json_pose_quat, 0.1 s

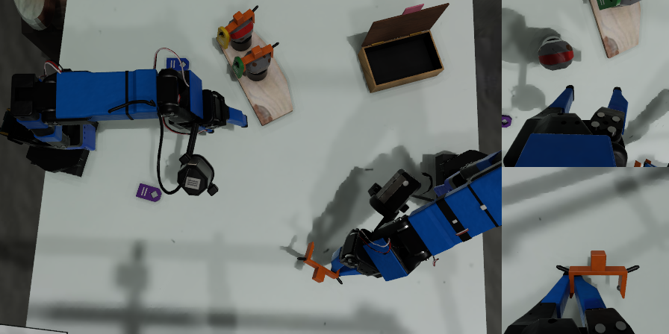R -143 -126 81, -31 38 -87, 37 89 26, 4. L 43 66 102, 4 -26 -96, 20 -94 27, 47. Camera -118 1 722, 16 2 -99, 12 -99 0
{"right": {"position": [-0.143, -0.126, 0.081], "rotation": [0.192, -0.160, -0.954, -0.168], "gripper": 0.004}, "left": {"position": [0.043, 0.066, 0.102], "rotation": [0.134, 0.986, 0.102, 0.008], "gripper": 0.047}}

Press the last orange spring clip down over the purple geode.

{"right": {"position": [-0.129, -0.109, 0.082], "rotation": [0.189, -0.167, -0.949, -0.187], "gripper": 0.000}, "left": {"position": [0.039, 0.061, 0.105], "rotation": [0.158, 0.983, 0.092, 0.009], "gripper": 0.048}}
